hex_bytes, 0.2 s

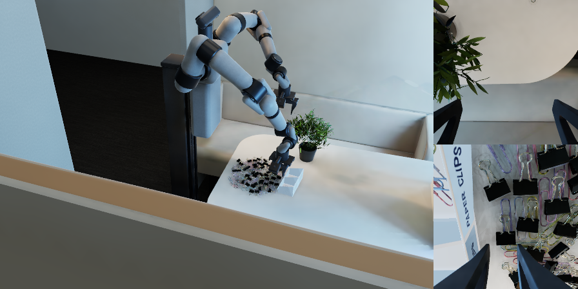R 290 1220 1550, 0 100 -1, -88 0 48, 26. L 310 1024 1785, -1 100 3, -95 -2 31, 89. Base. Camera 1248, 0 56 83, 100 0 0

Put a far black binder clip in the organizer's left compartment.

7FE80880C7F87FF801B3D800800800800800800025800800800
